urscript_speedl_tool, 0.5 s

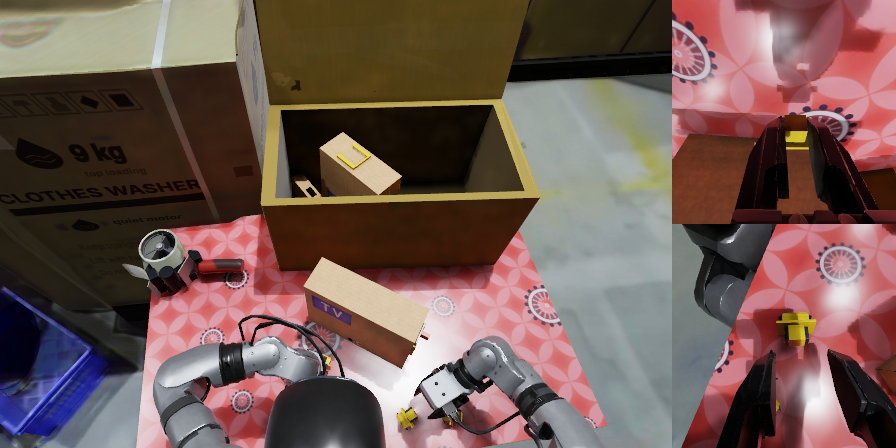R 167 848 145, -54 78 -31, -49 1 87, 40. L -39 848 210, 14 96 22, -90 4 42, 16. Camera 899, 0 83 55, 100 0 0

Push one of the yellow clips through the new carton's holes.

speedl(in_tool([0.000, 0.000, 0.000, 0.00, 0.00, 0.00]), a=5) # right
rq_move(130) # right
speedl(in_tool([-0.040, -0.052, 0.041, -0.01, -0.18, 0.10]), a=5) # left
rq_move(255) # left
